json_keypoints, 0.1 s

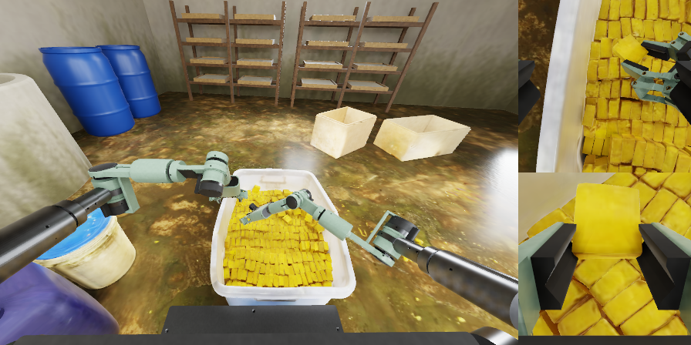R 674 48 290, 34 58 -74, 76 -64 -15, 36. L 624 105 473, 42 2 -91, 8 -100 1, 74. Base. Camera 102 -2 1027, 79 -2 -61, -1 -100 2
{"right": {"points": [633.1, -21.6, 378.9, 653.1, 66.0, 294.5, 695.3, 30.4, 286.1]}, "left": {"points": [573.1, 102.2, 581.9, 627.5, 58.2, 473.7, 620.4, 151.6, 472.7]}, "base": [0.0, 0.0, 0.000]}

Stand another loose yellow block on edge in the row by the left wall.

{"right": {"points": [627.9, -23.8, 394.4, 651.0, 66.6, 314.6, 679.6, 28.6, 296.2]}, "left": {"points": [573.1, 102.2, 582.1, 627.7, 57.3, 474.0, 620.4, 152.4, 472.9]}}
